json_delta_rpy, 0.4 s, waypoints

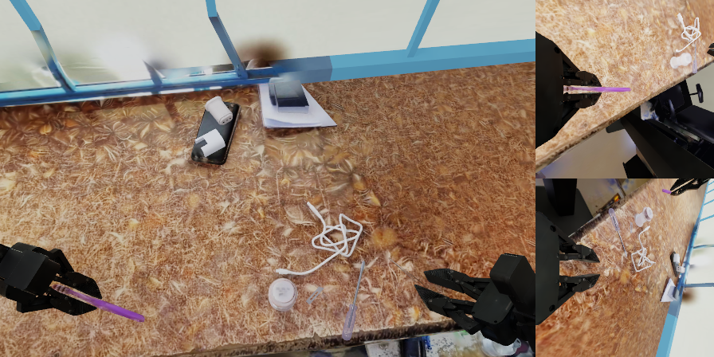R 381 -233 18, 33 58 -75, 87 -50 0, 28. L 208 360 38, -5 -42 -91, -100 9 1, 14. Camera 165 22 740, 45 11 -89, 23 -97 0

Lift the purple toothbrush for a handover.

{"right": {"position": {"x": 0.0, "y": 0.0, "z": 25.0}, "rotation": {"roll": 0.2, "pitch": -0.1, "yaw": 0.3}, "grip": 0.29}, "left": {"position": {"x": 35.7, "y": -63.5, "z": 50.0}, "rotation": {"roll": 0.3, "pitch": -0.5, "yaw": -0.1}, "grip": 0.00}}
